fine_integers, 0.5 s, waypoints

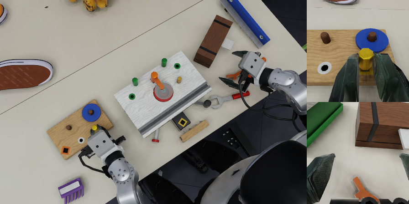R 263 -235 55, 80 26 -54, 41 -90 16, 82. L 344 195 47, 93 0 -38, 0 -100 0, 16. Camera 164 128 771, 20 -15 -97, -59 -81 1
26327,-23458,5518,-26187,-6818,-14700,8180,34443,19510,4672,26053,61,17495,1552

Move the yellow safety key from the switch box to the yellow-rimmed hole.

26330,-23458,5528,-26186,-6822,-14704,8180,34471,19501,4003,26126,164,17464,0
